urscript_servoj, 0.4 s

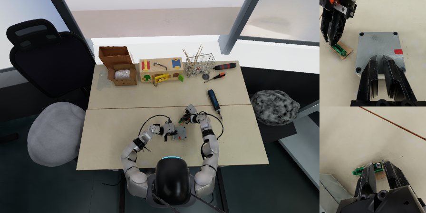R joints -64 -35 41 54 25 19 53, 402 -113 32, 39 59 -71, 82 -57 -2, 15. L joints -52 32 -43 5 -27 29 -48, 288 -52 69, 5 -85 -52, -100 -6 1, 9. Camera 26 42 1040, 41 0 -91, 0 -100 -1
servoj([-1.1115, -0.6027, 0.7080, 0.9494, 0.4366, 0.3285, 0.9196]) # right
rq_move(207) # right
servoj([-0.9002, 0.5559, -0.7557, 0.0905, -0.4639, 0.5085, -0.8335]) # left
rq_move(228) # left

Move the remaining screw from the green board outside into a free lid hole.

servoj([-1.1224, -0.6006, 0.7201, 0.9569, 0.4295, 0.3277, 0.9251]) # right
rq_move(244) # right
rq_move(230) # left
